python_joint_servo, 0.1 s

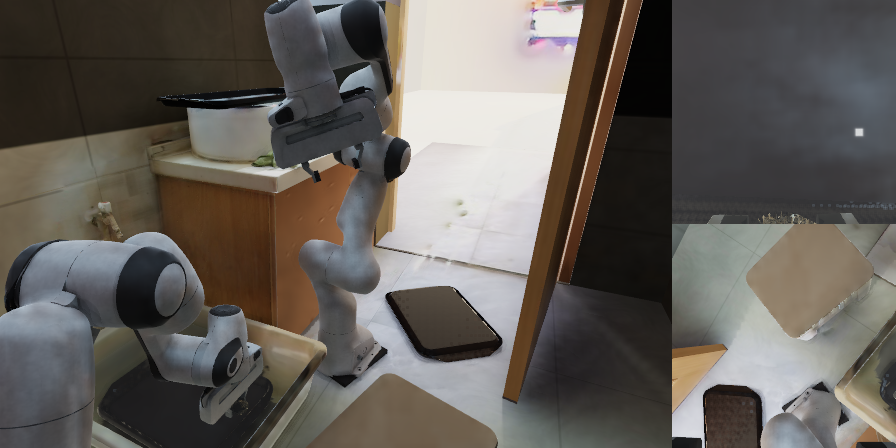R joints 5 -37 10 -98 23 52 18, -105 -170 682, -22 -19 -96, 79 54 -29, 66. L joints 2 23 0 -135 1 156 -30, 136 -85 63, -1 3 -100, 1 -100 -3, 29. Camera -418 477 864, 40 -83 -38, -90 -44 0
right.servo_j([0.091, -0.638, 0.179, -1.714, 0.402, 0.902, 0.317])
right.gripper.move(0.066)
left.servo_j([0.029, 0.400, -0.002, -2.351, 0.015, 2.727, -0.529])
left.gripper.move(0.029)

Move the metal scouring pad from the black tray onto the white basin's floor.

right.servo_j([0.054, -0.798, 0.154, -1.925, 0.305, 1.034, 0.289])
left.servo_j([-0.025, 0.334, -0.015, -2.437, 0.019, 2.766, -0.595])
left.gripper.move(0.022)
